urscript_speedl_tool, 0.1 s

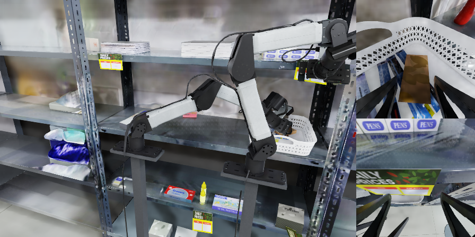R 490 153 801, 29 55 78, 94 0 -35, 98. L 516 439 1037, 71 58 40, 49 1 -87, 72. Camera 473, 0 35 94, 100 -1 0

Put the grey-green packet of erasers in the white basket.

speedl(in_tool([0.000, 0.000, 0.000, 0.00, 0.00, 0.00]), a=5) # right
rq_move(0) # right
speedl(in_tool([-0.010, -0.003, -0.001, 0.00, 0.00, 0.00]), a=5) # left
rq_move(66) # left
